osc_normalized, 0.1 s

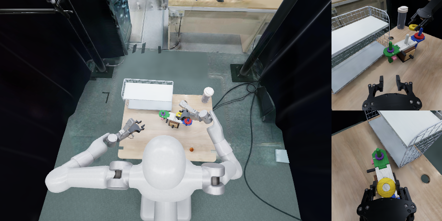R 451 -88 209, 34 63 -70, 87 -50 -3, 46. L 364 195 216, 62 -63 -47, -71 -70 0, 31. Camera -17 -4 1415, 38 2 -92, 3 -100 -1

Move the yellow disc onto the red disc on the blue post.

[-0.022, -0.111, -0.021, -0.012, -0.009, -0.010, 1.00, 0.000, 0.000, 0.000, 0.000, 0.000, 0.000, 0.10]
